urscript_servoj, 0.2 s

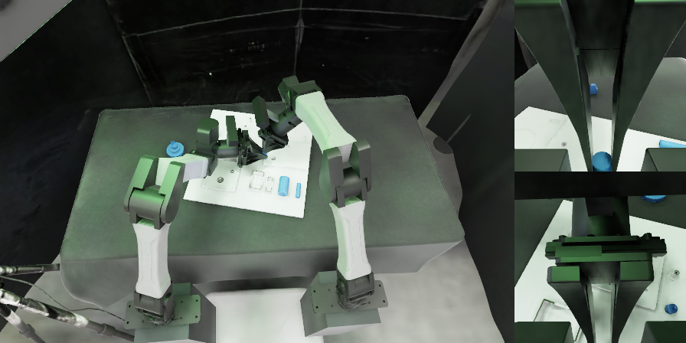R joints 12 129 120 -73 -44 -78, 429 -64 106, -6 70 -71, 100 7 -1, 13. L joints -19 125 73 32 65 18, 430 -55 74, 8 -99 -14, -100 -8 -1, 13. Camera -117 -12 889, 51 -2 -86, -7 -100 -2
servoj([0.2173, 2.2593, 2.1019, -1.2795, -0.7707, -1.3587]) # right
rq_move(211) # right
servoj([-0.3367, 2.1828, 1.2780, 0.5662, 1.1331, 0.3185]) # left
rq_move(209) # left

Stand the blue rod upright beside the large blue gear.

servoj([0.2173, 2.2593, 2.1019, -1.2785, -0.7698, -1.3587]) # right
rq_move(229) # right
servoj([-0.3367, 2.1839, 1.2794, 0.5662, 1.1331, 0.3185]) # left
rq_move(233) # left
